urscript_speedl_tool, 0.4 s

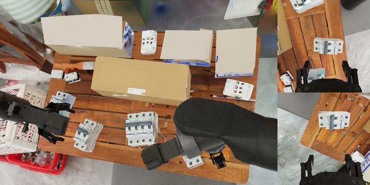R -25 715 58, 0 100 1, -35 -1 94, 71. L -411 730 121, 26 96 -9, -35 0 -94, 72. Camera 866, -26 93 25, 96 27 0

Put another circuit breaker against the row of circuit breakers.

speedl(in_tool([0.000, 0.001, -0.001, 0.00, 0.00, 0.00]), a=5) # right
rq_move(0) # right
speedl(in_tool([0.006, 0.016, 0.012, -0.04, -0.04, 0.13]), a=5) # left
rq_move(0) # left
